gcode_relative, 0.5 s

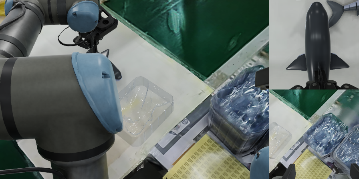R 376 -260 430, 47 0 -88, -1 -100 0, 87. L 716 193 114, -1 1 -100, -77 64 1, 5. Camera 23 -7 899, 56 5 -82, 9 -100 0

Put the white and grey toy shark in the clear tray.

T2 G91 G1 X0.1 Y0.0 Z30.1 A0.0 B0.0 C0.0 S0.0
